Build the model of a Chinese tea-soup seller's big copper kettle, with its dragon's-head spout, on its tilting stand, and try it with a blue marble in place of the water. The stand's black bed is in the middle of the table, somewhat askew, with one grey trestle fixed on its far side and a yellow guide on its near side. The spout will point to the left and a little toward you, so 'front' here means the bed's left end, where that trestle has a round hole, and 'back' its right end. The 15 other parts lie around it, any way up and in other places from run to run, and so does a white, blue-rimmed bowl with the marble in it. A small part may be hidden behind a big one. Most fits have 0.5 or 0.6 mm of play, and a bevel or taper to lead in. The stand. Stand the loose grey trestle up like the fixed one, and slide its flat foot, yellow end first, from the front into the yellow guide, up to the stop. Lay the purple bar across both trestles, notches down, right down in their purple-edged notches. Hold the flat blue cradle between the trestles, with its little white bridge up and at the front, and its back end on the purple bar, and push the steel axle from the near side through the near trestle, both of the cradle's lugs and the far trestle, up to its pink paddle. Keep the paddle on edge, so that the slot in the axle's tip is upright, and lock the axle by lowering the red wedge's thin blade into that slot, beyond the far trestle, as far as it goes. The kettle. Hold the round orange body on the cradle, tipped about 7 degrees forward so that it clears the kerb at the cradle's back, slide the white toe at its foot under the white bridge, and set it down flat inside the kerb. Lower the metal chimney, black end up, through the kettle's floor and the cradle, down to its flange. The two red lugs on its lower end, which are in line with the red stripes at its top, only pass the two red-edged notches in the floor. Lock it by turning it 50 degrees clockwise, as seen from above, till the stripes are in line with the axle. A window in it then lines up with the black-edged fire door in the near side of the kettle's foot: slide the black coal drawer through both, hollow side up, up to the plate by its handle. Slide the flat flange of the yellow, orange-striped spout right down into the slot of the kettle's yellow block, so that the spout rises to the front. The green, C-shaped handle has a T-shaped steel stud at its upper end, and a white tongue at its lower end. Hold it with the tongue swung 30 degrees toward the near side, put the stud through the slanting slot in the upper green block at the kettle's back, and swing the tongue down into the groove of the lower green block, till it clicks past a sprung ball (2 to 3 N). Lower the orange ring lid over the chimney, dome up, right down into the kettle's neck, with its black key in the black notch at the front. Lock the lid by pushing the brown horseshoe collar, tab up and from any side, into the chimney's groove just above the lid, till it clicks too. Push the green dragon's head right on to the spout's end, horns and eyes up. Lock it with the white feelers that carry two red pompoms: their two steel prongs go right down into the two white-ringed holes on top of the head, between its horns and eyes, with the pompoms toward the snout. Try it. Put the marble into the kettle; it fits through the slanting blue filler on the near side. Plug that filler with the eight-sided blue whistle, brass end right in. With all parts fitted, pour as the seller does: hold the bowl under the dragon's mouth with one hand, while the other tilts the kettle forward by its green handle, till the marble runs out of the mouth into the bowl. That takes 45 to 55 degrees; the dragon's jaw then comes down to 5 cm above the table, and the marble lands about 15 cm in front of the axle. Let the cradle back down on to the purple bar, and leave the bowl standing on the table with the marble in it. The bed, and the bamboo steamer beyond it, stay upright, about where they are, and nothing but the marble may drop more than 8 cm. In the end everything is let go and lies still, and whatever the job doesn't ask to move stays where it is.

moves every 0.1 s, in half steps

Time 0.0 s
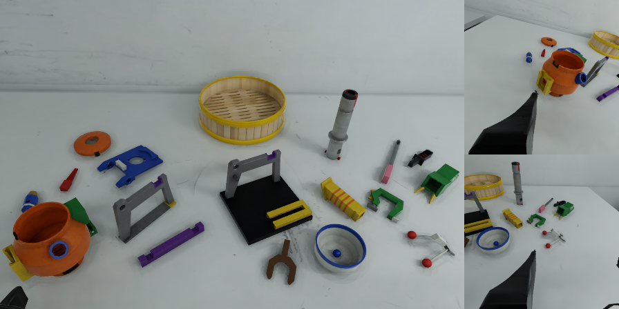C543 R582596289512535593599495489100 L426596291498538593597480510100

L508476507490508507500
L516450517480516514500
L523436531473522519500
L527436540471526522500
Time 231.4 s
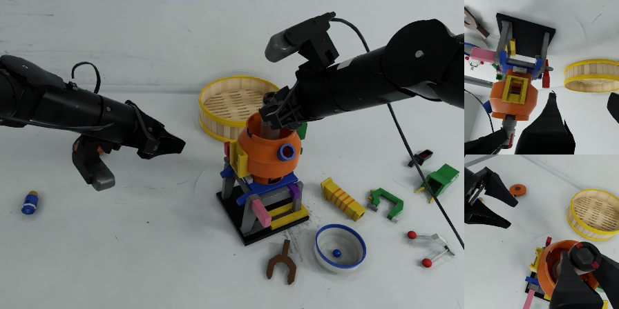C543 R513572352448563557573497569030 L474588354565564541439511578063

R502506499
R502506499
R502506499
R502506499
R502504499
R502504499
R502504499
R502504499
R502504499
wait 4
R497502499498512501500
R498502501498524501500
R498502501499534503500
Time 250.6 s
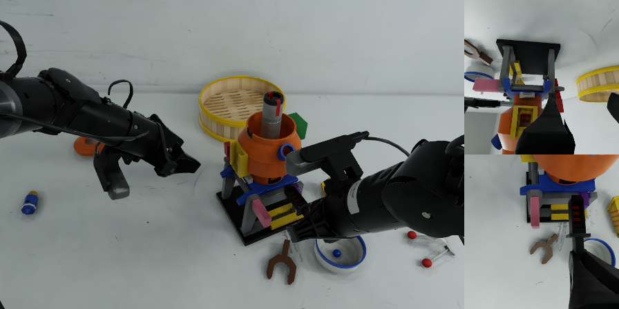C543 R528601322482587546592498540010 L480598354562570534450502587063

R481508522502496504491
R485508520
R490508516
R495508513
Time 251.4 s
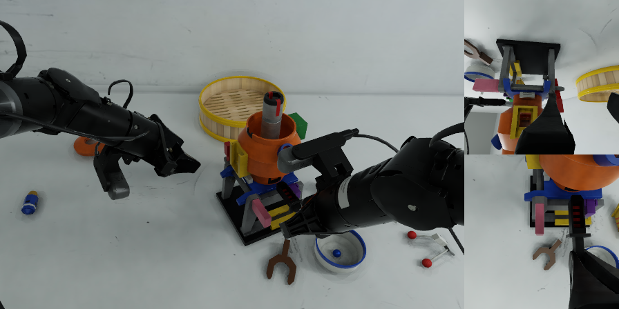C543 R526602324480587546591499542010 L480598354562570534450502587063

R498502505
hold
hold
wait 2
R498502505
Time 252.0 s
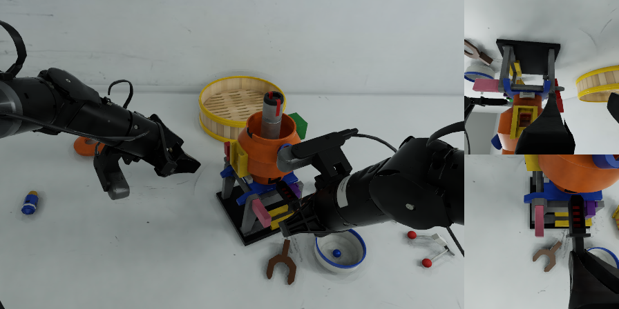C543 R526602324480586546591499541010 L480598354562570534450502587063

R496500511499502498491
R498500510
R500500504
R504502500
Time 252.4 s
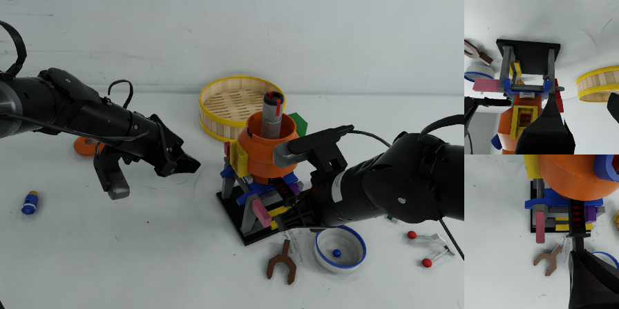C543 R525602326479586547591500541010 L480598354562570534450502587063

R505502498
R505502498
R505502498
R505502498
R505502498
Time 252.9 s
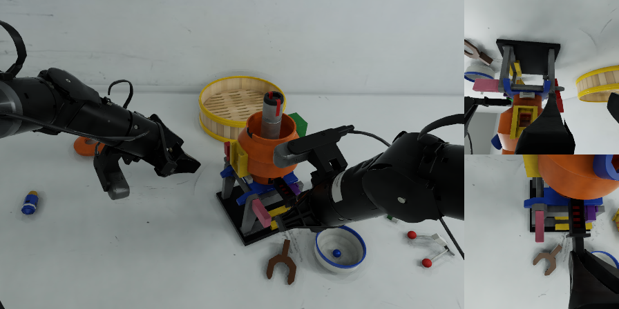C543 R525602326480586546591499541010 L480598354562570534450502587063

hold
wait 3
R499500503
R499502507
R497500508
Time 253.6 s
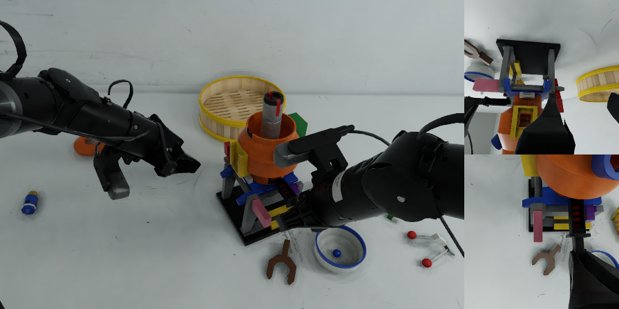C543 R526602326481587546591499541010 L480598354562570534450502587063

R496500511
R493500510
R495500509
R495500509
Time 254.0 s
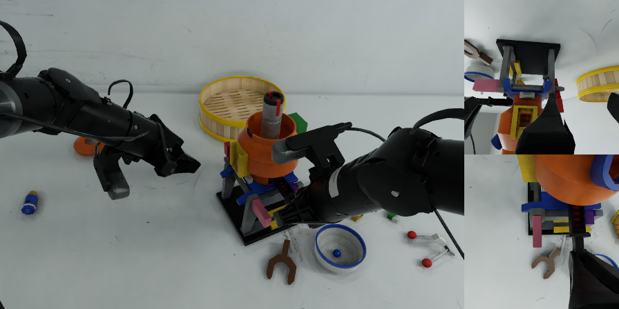C543 R525602328481587546592499540010 L480598354562570534450502587063

R495500509
R493500510
R493500510
R492500512
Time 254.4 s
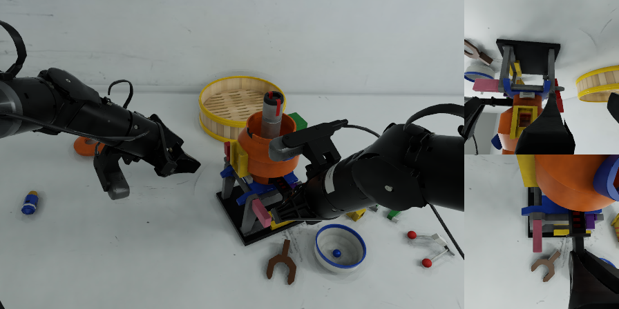C543 R524602329481587546591498541010 L480598354562570534450502587063

R493500514
R494500511
R494500511
R492500512
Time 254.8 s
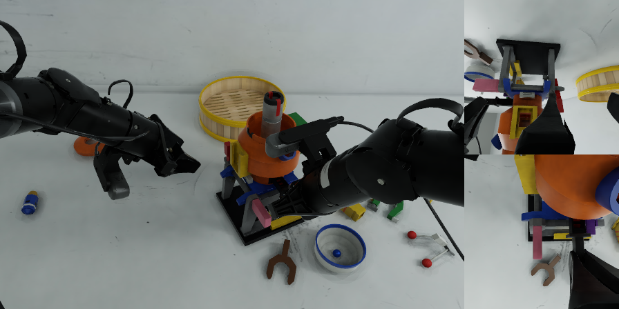C543 R523602331481587546591498541010 L480598354562570534450502587063

R493500510
R496500506
hold
hold
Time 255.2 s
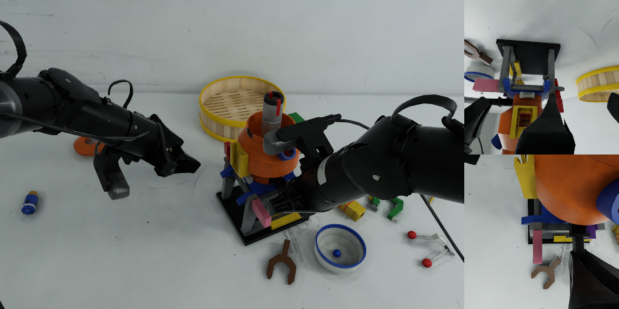C543 R523602332481587546591498541010 L480598354562570534450502587063

hold
R493500510499500503508
R490500518
R492498517
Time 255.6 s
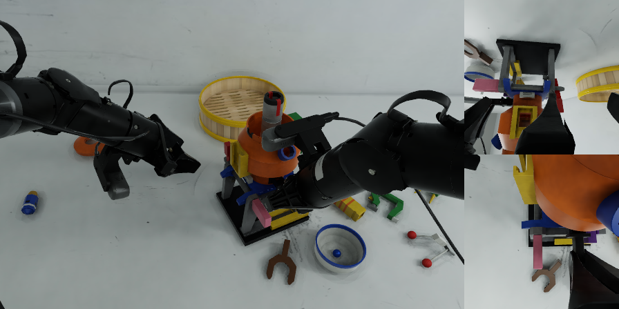C543 R522602334480587546591499541010 L480598354562570534450502587063

R493500514
R493500514
R491500515
R494500511
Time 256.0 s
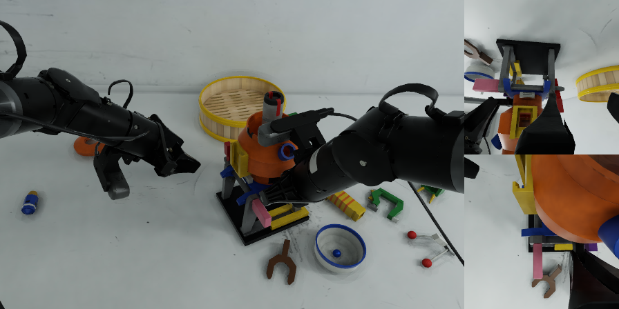C543 R521602337480587546591499541010 L480598354562570534450502587063

R495500509
R495498509
R495498509
R495500509
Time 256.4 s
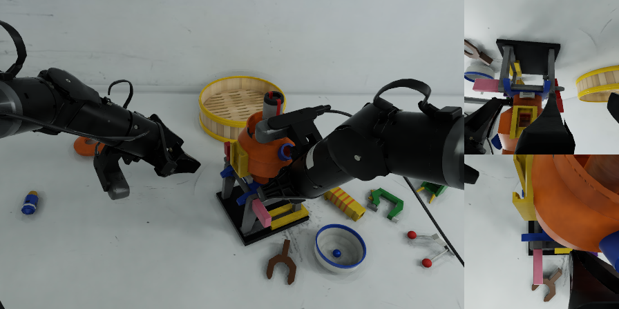C543 R520602338480587546591499541010 L480598354562570534450502587063

R496500506
R497500503
R497500503
R497500503
R497500503
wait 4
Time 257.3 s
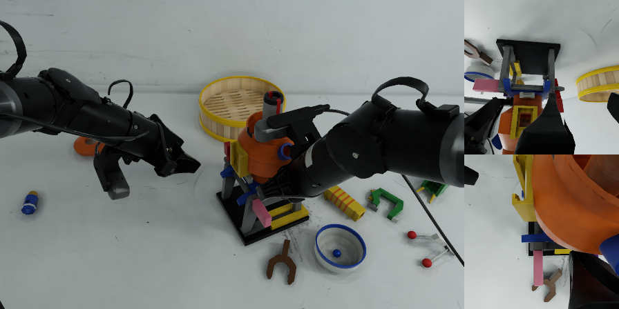C543 R520602338480587545591499541010 L480598354562570534450502587063

R499500503500500500526 L479484492503498497500
R499500503500500500526 L457464482506496493500
R499500498500500500514 L441452476507494492500
R500500496 L437446467508494490500
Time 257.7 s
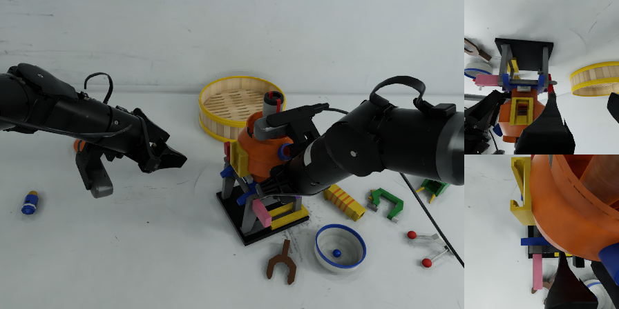C543 R520602339480587546591500540035 L473592352562568539448499585063

R500500496 L440448459508494490500
R500500496 L445450457508494490500
R502492490 L448450453511494491500
R505484487 L448450449511494491500
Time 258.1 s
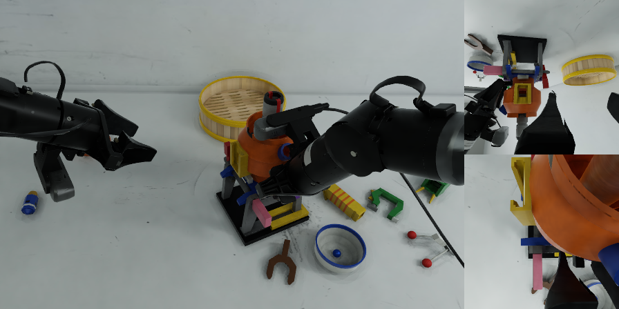C543 R520602339480587546592500540035 L463584346563562546444496583063

R506478484 L450452448513494490500
R510470478 L455454444513494490500
R510466473 L457454440516494491500
R509464472 L459456439517494490500
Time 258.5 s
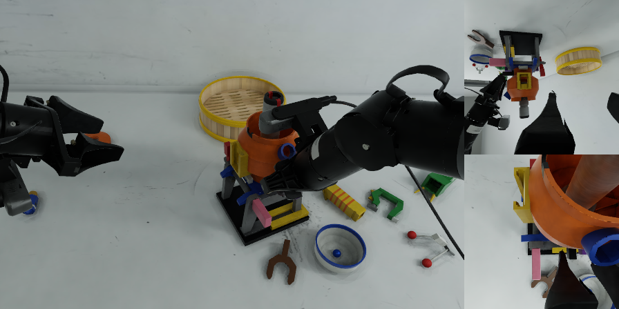C543 R522598338480586547592499540035 L454576338563556554439492579063

R517450466497498497500 L465458437520494491500
R525436462496496495500 L469462433523492492500
R530422460496496495500 L470462430523492492500
R522442470 L482474451517496494500
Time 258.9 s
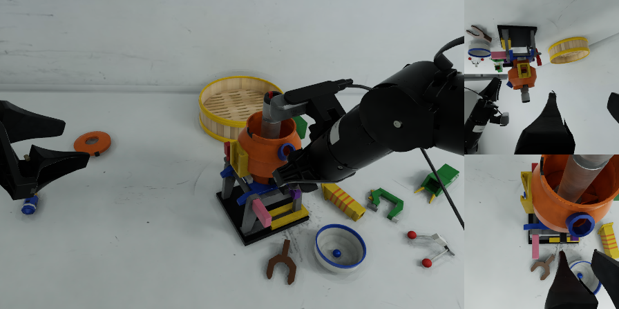C543 R524588333481587545591499541035 L448569328561547564435484574063

R541456484493496490500 L488476450520494495500
R563466498488492483500 L489476441524492495500
R568468500485492482500 L490476441524492495500
R566492514484490485500 L498484461516496497500
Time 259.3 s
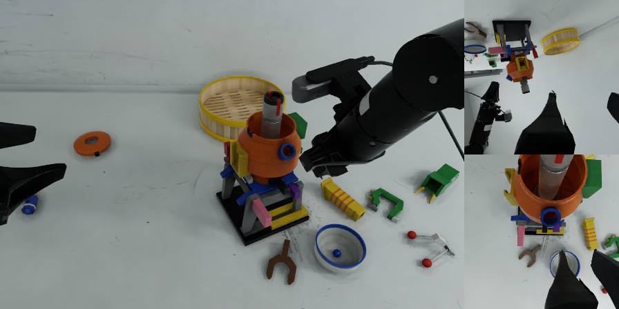C543 R533582333486590541589494545035 L445565320558538572431476568063

R563518526481488487500 L502492481507500497500
R561538538478488486500 L505496491
R558552540479488488500 L504498494
R553556539480488489500 L505500496
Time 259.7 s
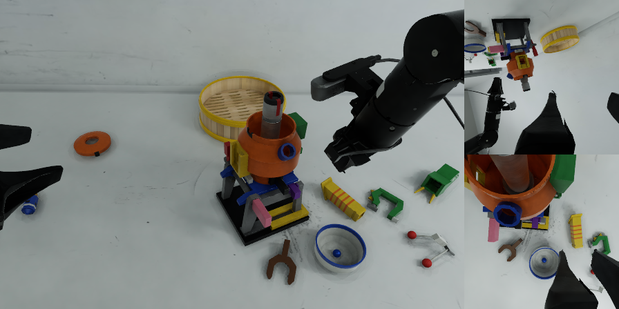C543 R543588340490595531586492551035 L445564318558537573431475568063

R551558538481488491500 L505500496
R532540523487492495500 L505500496
R531542521488492497500 L503498497
R531548523486492498500
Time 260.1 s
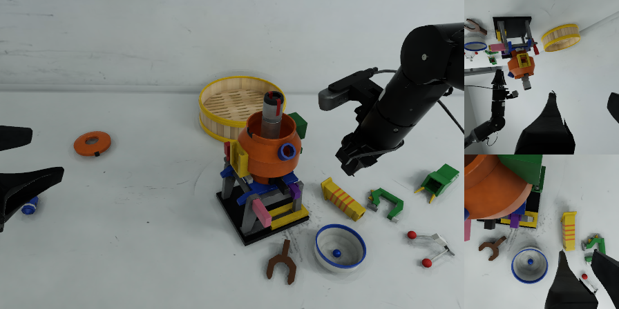C543 R549595345492597525583493555035 L445564318559536573431475568063

R535554528486492498500
R529548520487494500500
R515542513488494499500
R504534509491494500500
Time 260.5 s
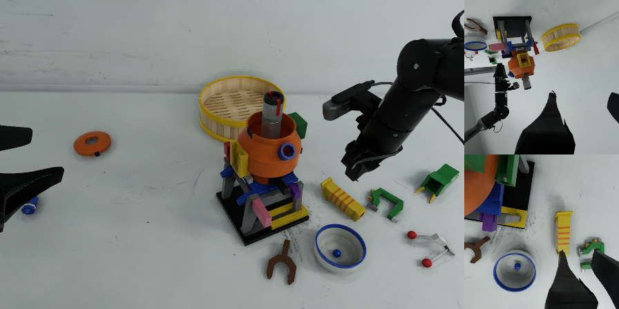C543 R554603350492598519581496558035 L445564318559536573431475568063

R497532508491496500500
R498528505492498502500
R498522505494498501500
R499518503494498501500
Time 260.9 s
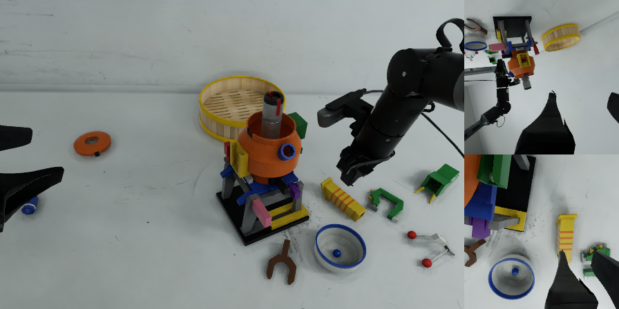C543 R553608352491598515580498560035 L445564318559536573431475568063

R499516503
R499516503
R499518503494498501500
R500512504
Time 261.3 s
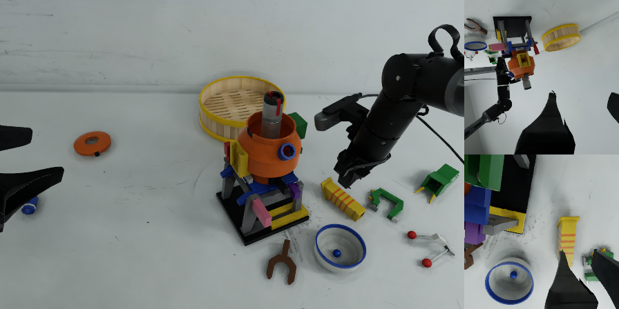C543 R553611353491599514579499561035 L445564318559536573431475568063

R501506502
R501502497
R502502495
R501502493
R502502495
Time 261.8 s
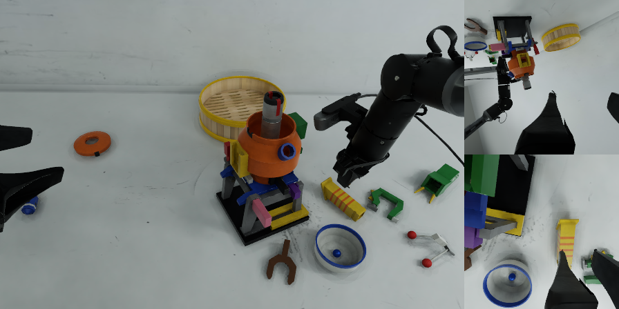C543 R553611354491599514579499561035 L445564318559536573431475568063

R500502496
hold
hold
hold
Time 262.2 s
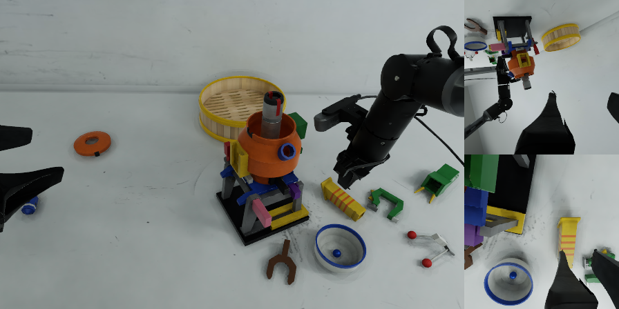C543 R553612353491599512579500561035 L445564318559536573431475568063

hold
R499522503
R497538503
R495548504
R495538504
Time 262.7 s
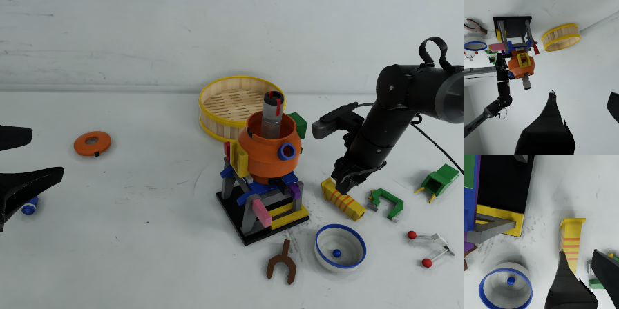C543 R553616353491599511579500561035 L445564318559536573431475568063

R495532504
R494528505
R494528505
R494526505
